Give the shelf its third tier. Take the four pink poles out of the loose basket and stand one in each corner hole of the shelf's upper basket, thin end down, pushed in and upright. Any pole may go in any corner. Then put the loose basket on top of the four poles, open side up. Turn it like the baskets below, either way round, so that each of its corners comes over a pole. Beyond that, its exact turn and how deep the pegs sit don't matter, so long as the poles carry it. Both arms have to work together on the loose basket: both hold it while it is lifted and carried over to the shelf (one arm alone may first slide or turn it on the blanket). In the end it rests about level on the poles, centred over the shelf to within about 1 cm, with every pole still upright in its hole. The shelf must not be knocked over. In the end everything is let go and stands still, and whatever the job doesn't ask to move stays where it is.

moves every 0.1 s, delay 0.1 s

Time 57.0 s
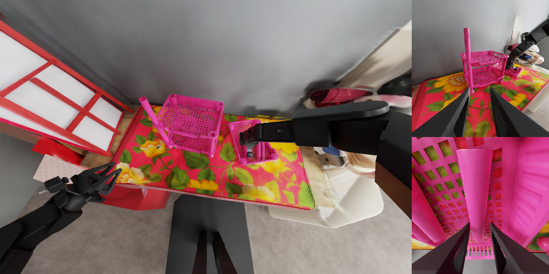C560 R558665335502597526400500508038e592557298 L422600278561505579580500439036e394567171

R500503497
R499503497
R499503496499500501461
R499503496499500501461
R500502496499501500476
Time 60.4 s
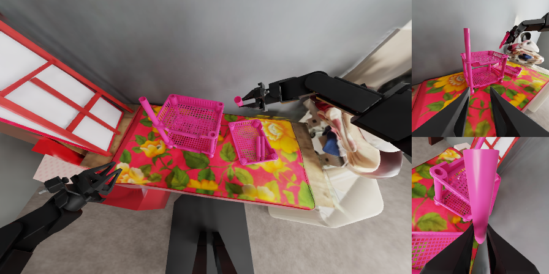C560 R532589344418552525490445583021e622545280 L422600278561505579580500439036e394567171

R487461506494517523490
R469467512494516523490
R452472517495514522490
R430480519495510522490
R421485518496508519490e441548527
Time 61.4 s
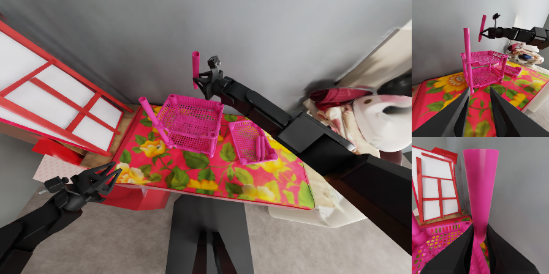C560 R479571363423499564563490577021e582577289 L422600278561505579580500439036e394567171

R443501529495509512490
R460507525497506506490
R473509521499503501490e464495508
R489511515
R497509512
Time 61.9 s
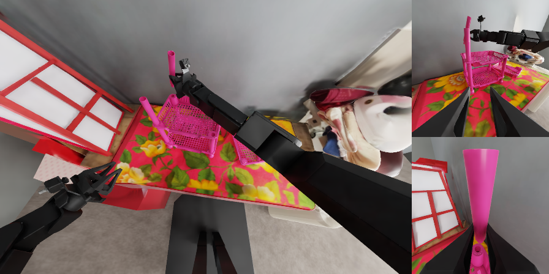C560 R460577370429495570570502572021e558581292 L422600278560505579580500439036e394567171

R497506505
R496505503
R495504502
R495506501
R495507501
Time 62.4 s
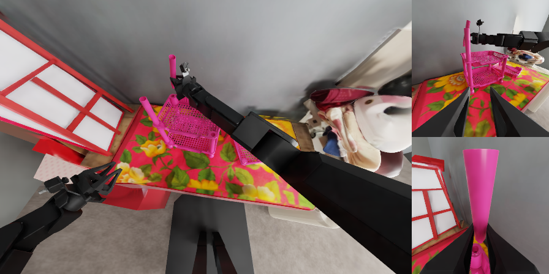C560 R460580372430493571571502570021e556581292 L422600278561505579580500439036e394567171

R494506501
R494504501e498493506
R495503501e499492506
R496501501
R501498506
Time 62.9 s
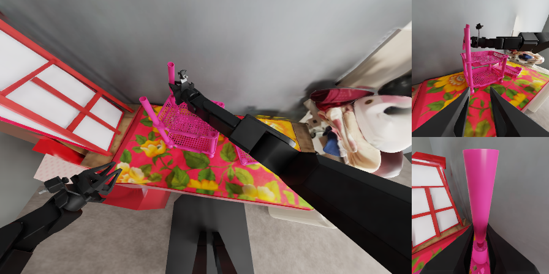C560 R457585370429494570570502571021e554582291 L422600278561505579580500439036e394567171

R501496505
R500496505
R500494504
R500494504
R499494504
R499494504
R500494504
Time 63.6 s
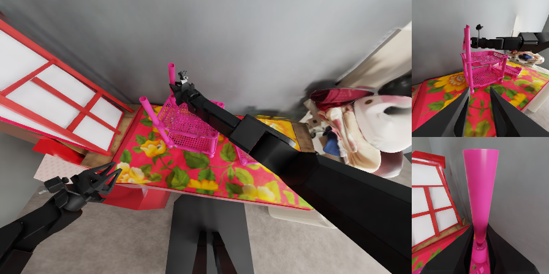C560 R457586370429494570570502571021e554582292 L422600278561505579580500439036e394567171

R500494503
R500496502
hold
hold
hold
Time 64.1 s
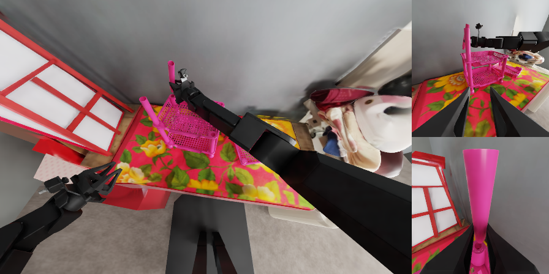C560 R458584371429494570570501571021e554581292 L422600278561505579580500439036e394567171

R496507503
R493515505
R492517504
R493514499
R496509498
R497508498
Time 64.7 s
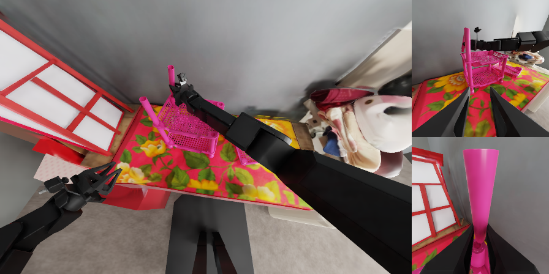C560 R456589373430494571571501570021e551580293 L422600278561505579580500439036e394567171

R496508497
R496508497
R497507497e499497502
R497506497e500497503
R498503498
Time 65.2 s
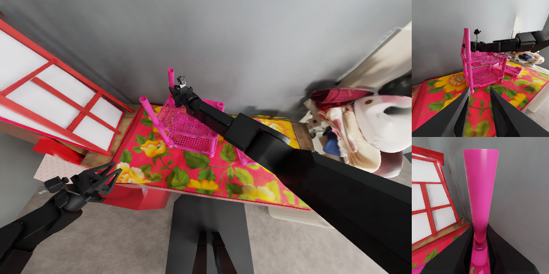C560 R454592372429493570570501571021e550580293 L422600278561505579580500439036e394567171

R502503501
R502503501
R502503501
R502503500
R502502500
R503502499
R505502499
R504502497
R504502497
R505503498498500499490e508497503
R506503499497501497490e509495504
R502505501495499492490
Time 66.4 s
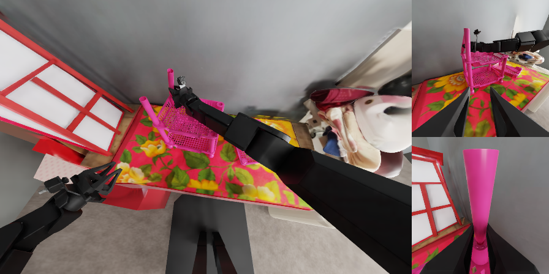C560 R454592372430496571571502570021e550578295 L422600278561505579580500439036e394567171

R498502503493499491490
R496502506491500490490
R491502506489500489490
R490502507489500489490
R486500506490500490490
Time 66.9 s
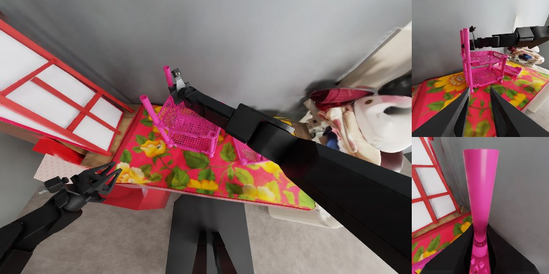C560 R453595375431520569571500571021e550572298 L422600278561505579580500439036e394567171

R489493504496500495490
R492492501
R496498498
R497500498
R497500497
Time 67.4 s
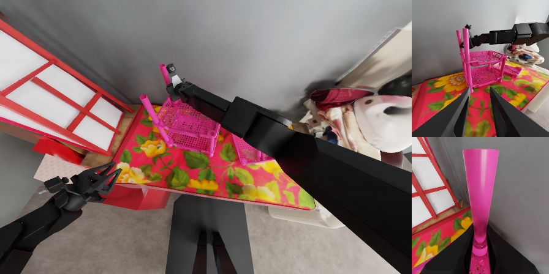C560 R451594376433529568571499571021e546568301 L422600278561505579580500439036e394567171

R497500497
R497499497
R497498498
R497498498
R497498498
R497499498
R498499499
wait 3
R500503500
R500506500
R500507500
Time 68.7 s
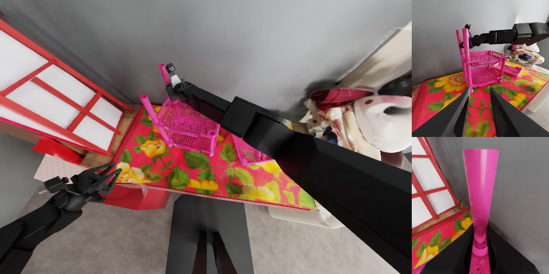C560 R450593376432528568571499571021e546568301 L422600278561505579580500439036e394567171

R502509501
R503510501
R503510501
R503508500499500499519
R503506500499500499519
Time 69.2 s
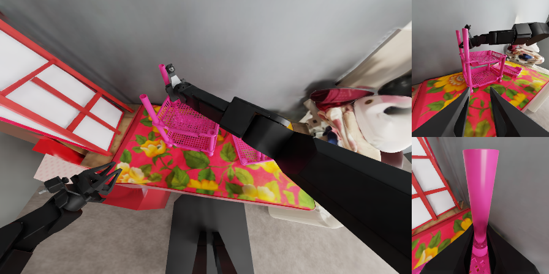C560 R450594376432528568571499571022e545568301 L422600278561505579580500439036e394567171

R503505500499501499517e502496503
R504505501e502496503
R509503496
R516498495
R527496481
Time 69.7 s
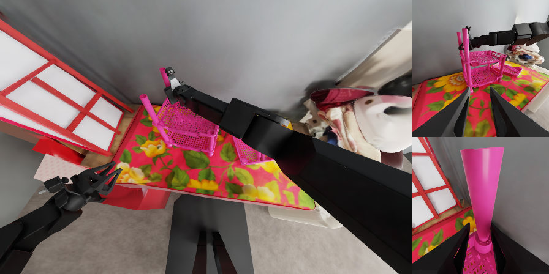C560 R449595374432529567571501571038e549570300 L422600278561505579580500439036e394567171

R540500471
R554506469496501499500
R560504473492503498500
R567496480491505498500
R571494482490505498500
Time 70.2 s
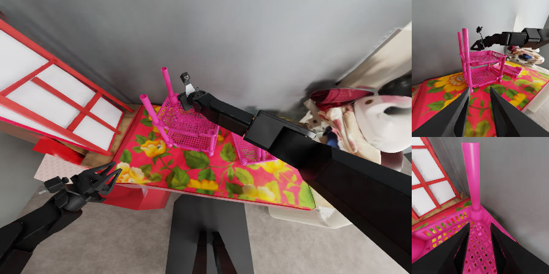C560 R473598362437540567574504567038e571576293 L422600278561505579580500439036e394567171

R576496483489506498500
R577499483489507497500e558504470
R576499482489507497500e554503467
R575499482489507498500
R577498484489507497500
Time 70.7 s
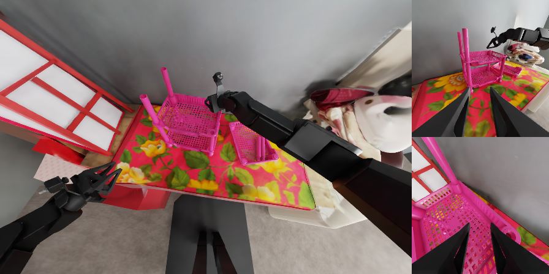C560 R507599353446559561581515557038e596576282 L422600278561505579580500439036e394567171

R579497486489508496500
R578501484487509495500
R577505482485510494500
R566512485480512493500e526488479
R557518488476514491500e513492491
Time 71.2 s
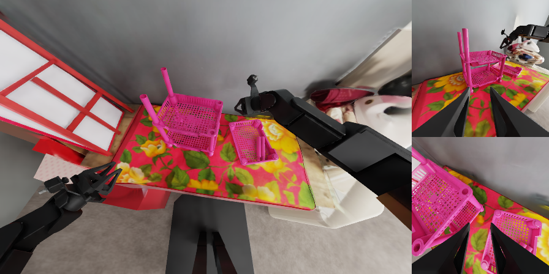C560 R542603345462580546590521538038e615569272 L422600278561505579579500439036e394567171

R544523493474515492500
R541527495473515492500
R542531500474516491500
R540537498473515491500
R539550495473514491500e491489520
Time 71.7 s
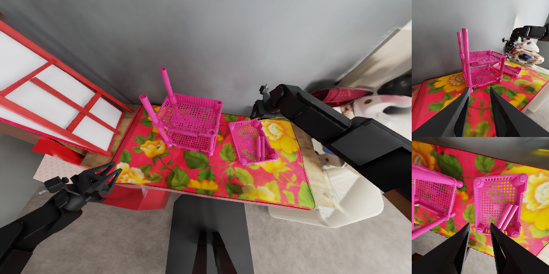C560 R558615340479597513598520509038e616566274 L422600278561505579580500439036e394567171

R541557496475514491500e488490521
R543554496478513490500
R537548496480513492500
R528538497484510494500
R525530499488508495500e483494519
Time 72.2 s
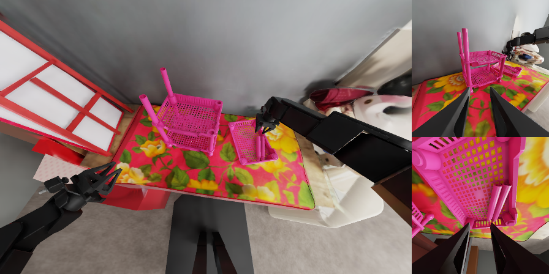C560 R573641335490596475598506483038e608565282 L422600278561505579580500439036e394567171

R521518501493506496500e490489516
R522509503496504494500
R512503502498503497500
R507501502
R504499502
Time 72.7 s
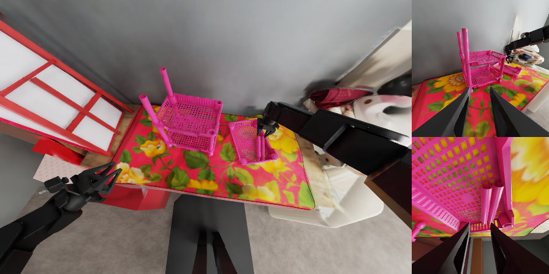C560 R577647335491594468597501478038e604564287 L422600278561505579580500439036e394567171

R505499502
R505499502
R505499502
R504498502
R503498502
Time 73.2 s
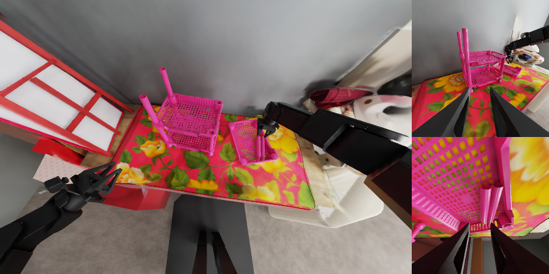C560 R578647335492594468597501477038e604564287 L422600278561505579580500439036e394567171

R502499500
R502500499
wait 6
R499506493500500500496
R498512487
R497524473499500501495
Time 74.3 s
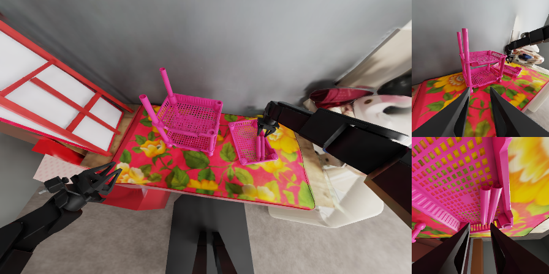C560 R578648336492595469597500477035e604565286 L422600278561505579580500439036e394567171

R495535459
R498538462e504515486
R499535476e496511494
R505522493
R506518498500502498500
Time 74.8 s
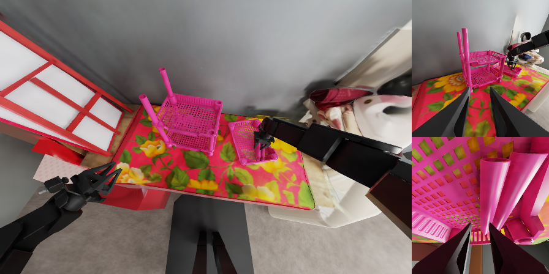C560 R576662323491594468597502477033e604570282 L422600278561505579580500439036e394567171

R500514497
R498512495
R499508495
R498506496
R498505496499501500490
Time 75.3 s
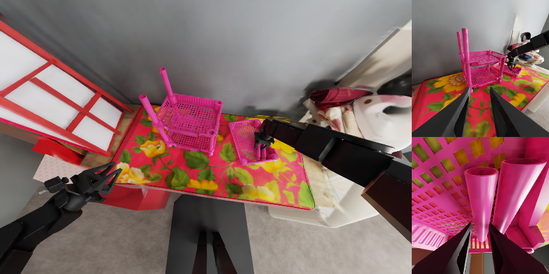C560 R577665324491594468597501476033e602571283 L422600278561505579580500439036e394567171

R498505496499501500490
R497505496499500500494
R497504496
R497504496
R497504496
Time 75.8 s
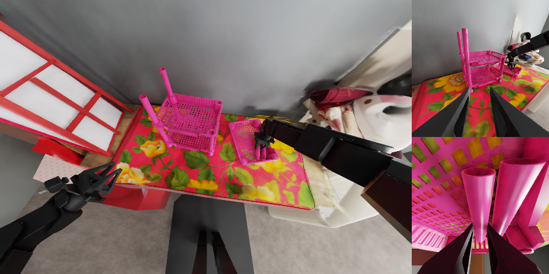C560 R577665324491594468597501476024e602572283 L422600278561505579580500439036e394567171

R497504496
R497503496
R497503496
R498503496
R498502497499500501476
R499502497499500501476
R499502498500500500478
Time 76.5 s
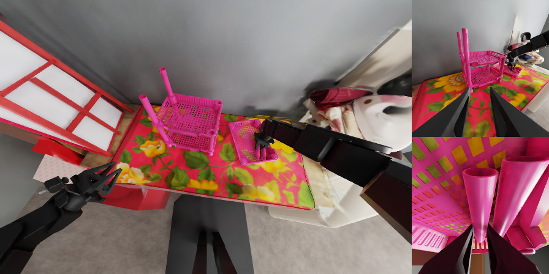C560 R577666323491594468597501476023e602572282 L422600278561505579580500439036e394567171

R499501498500500500478
R499501498500500500478
R499501498
R498501498
R498501498
R498501498
R498501498
R498501498
R498501498
R498501498
R498501498
R498501498
R498501498
R498501498
R498501498
R498494500
R498486503
R500469510
R502452519
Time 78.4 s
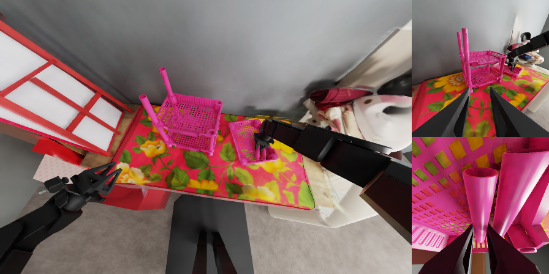C560 R574664321490593464597500475023e604570282 L422600278561505579580500439036e394567171

R500437527511497500490
R499428533520496500490
R485423525526493502490
R474419521530492503490e533469487
R468413520532490504490e528472488
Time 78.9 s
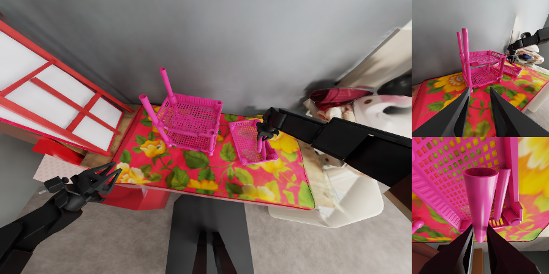C560 R570639329493599491598505480023e613562279 L422600278561505579580500439036e394567171

R470410520533490503490
R471415520535490503490
R470418517535490502490
R472425515535491502490
R471430515536491502490
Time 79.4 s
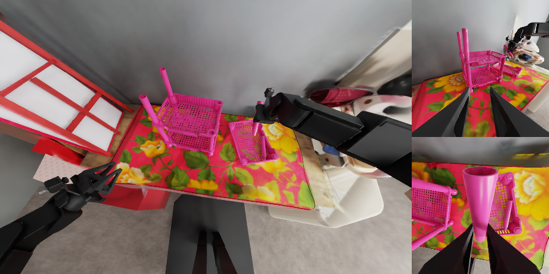C560 R554605338487589545599514500023e619558276 L422600278561505579580500439036e394567171

R474436512535492502490
R472440509533492502490e498508497
R471449508533492502490e494514497
R465457508532491504490
R465469511532491502490
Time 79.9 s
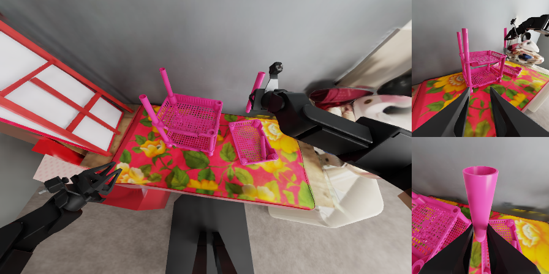C560 R541580346478545586598510519023e616563275 L422600278561505579580500439036e394567171

R466479514532492502490
R467493517527494501490
R472504521524496499490
R477508521514498499490e476518507
R483514520504501498490e477514508
